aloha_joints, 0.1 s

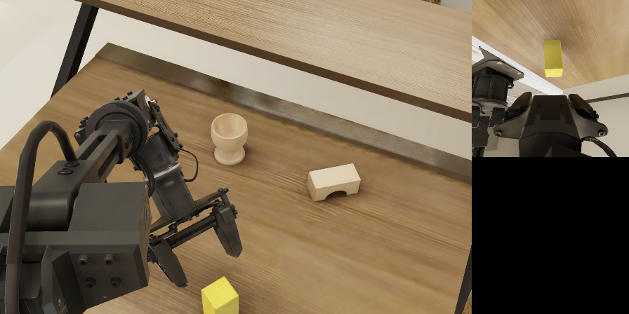R joints 27 10 22 -23 98 -25, 213 36 114, -36 -63 -69, 85 -53 4, 50. Camera -26 -114 604, 58 28 -76, 44 -90 0
[0.479, 0.176, 0.389, -0.398, 1.707, -0.441, 0.98]

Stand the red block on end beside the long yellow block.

[0.497, -0.003, 0.333, -0.260, 1.676, -0.445, 1.00]
